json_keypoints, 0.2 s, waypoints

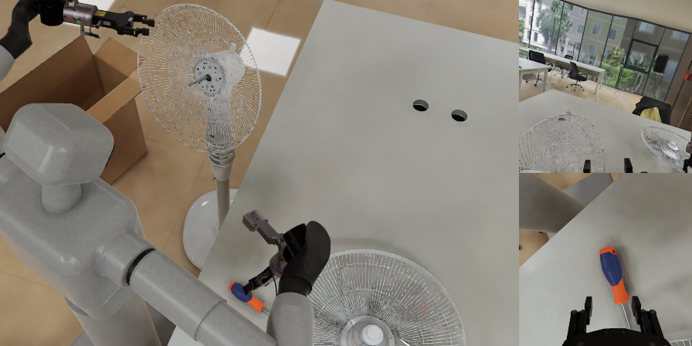R 223 -299 103, -18 35 -92, 90 -31 -29, 52. L 521 280 415, 44 -89 -9, -85 -45 28, 45. Camera -286 -682 1505, 46 34 -82, 59 -80 0
{"right": {"points": [244.6, -341.4, 213.3, 190.5, -288.1, 113.6, 256.0, -310.6, 92.4]}, "left": {"points": [468.2, 387.2, 426.2, 493.6, 265.5, 424.4, 549.0, 294.8, 406.3]}}

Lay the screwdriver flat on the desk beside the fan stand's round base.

{"right": {"points": [250.1, -293.7, 198.1, 183.7, -267.5, 94.9, 253.5, -277.7, 73.7]}, "left": {"points": [468.4, 387.5, 426.2, 493.8, 265.8, 424.3, 548.9, 294.9, 406.3]}}
